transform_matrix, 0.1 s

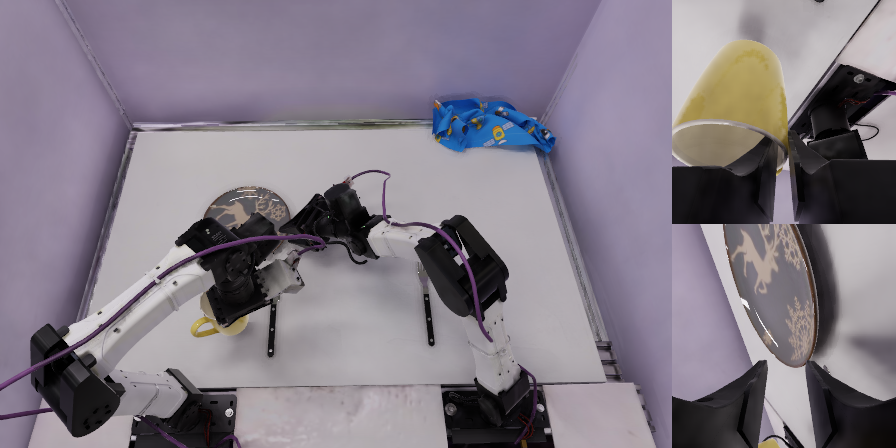R 381 109 59, 43 72 -54, -25 -48 -84, 33. L 140 204 158, -2 -1 -100, -90 -43 2, 7. Camera -160 3 980, 52 0 -85, -1 -100 -1
right matrix: 0.866 -0.250 0.433 0.381 -0.500 -0.478 0.722 0.109 0.026 -0.842 -0.539 0.059; gripper: 0.033
left matrix: 0.428 -0.904 -0.021 0.140 -0.904 -0.428 -0.007 0.204 -0.003 0.022 -1.000 0.158; gripper: 0.007

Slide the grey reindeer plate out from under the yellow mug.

right matrix: 0.870 -0.278 0.407 0.377 -0.493 -0.503 0.710 0.104 0.007 -0.818 -0.575 0.030; gripper: 0.034
left gripper: 0.000
